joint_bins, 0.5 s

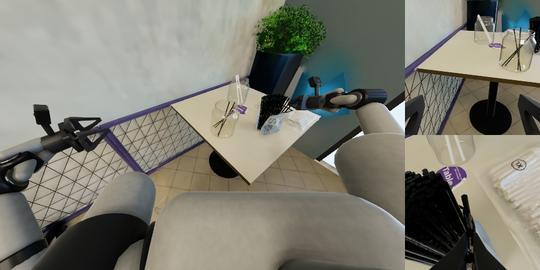R joints -8 56 23 -107 58 55 -21, 603 -403 183, 80 28 -53, 22 -96 -17, 5. L joints 33 38 76 -121 55 30 -82, 372 425 231, 75 -66 -6, -66 -75 1, 89. Torso joints 520. Base. Camera 65 58 498, 70 1 -72, 1 -100 0

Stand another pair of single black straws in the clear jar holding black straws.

107 134 131 135 136 148 127 7 128 128 128 128 128 128 128 252 128 128 128 128
